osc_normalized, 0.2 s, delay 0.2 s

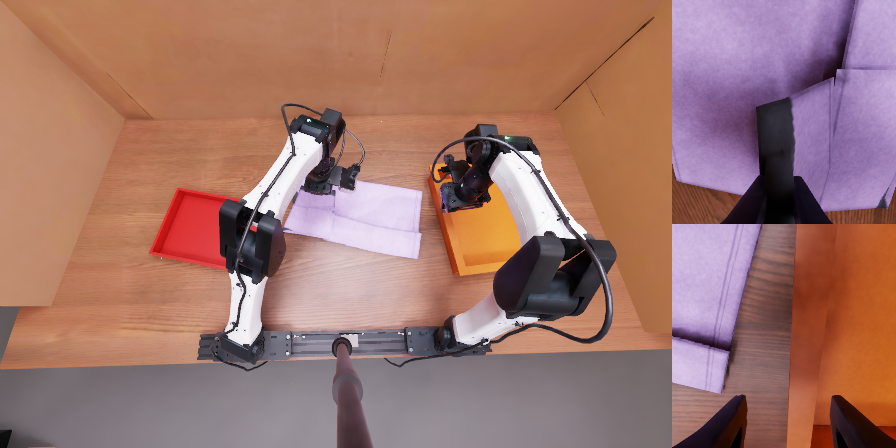R 335 -284 137, -3 -1 -100, 15 -99 0, 39. L 409 65 116, 2 -1 -100, -98 18 -2, 11. Camera 63 32 796, 33 -1 -94, -2 -100 0

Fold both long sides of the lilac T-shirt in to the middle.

[0.063, 0.018, -0.029, -0.020, 0.017, 0.142, 0.11, 0.045, -0.006, -0.125, 0.000, -0.007, 0.002, 1.00]
